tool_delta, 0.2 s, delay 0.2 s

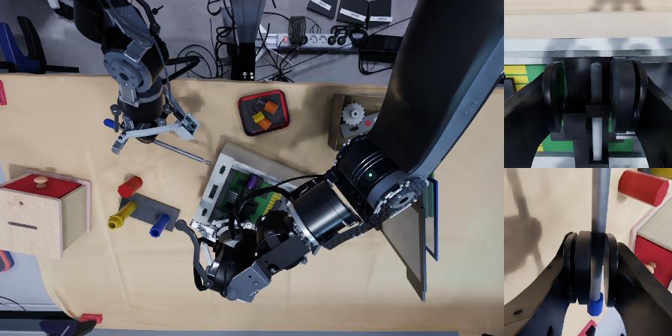R -212 473 -100, -31 67 -67, -27 -74 -62, 8. L -40 461 -278, -10 96 -25, -92 0 39, 29. Camera 553, -2 95 -32, 100 2 0

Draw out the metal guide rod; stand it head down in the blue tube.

R505554484495512522492 L508500480500500500471
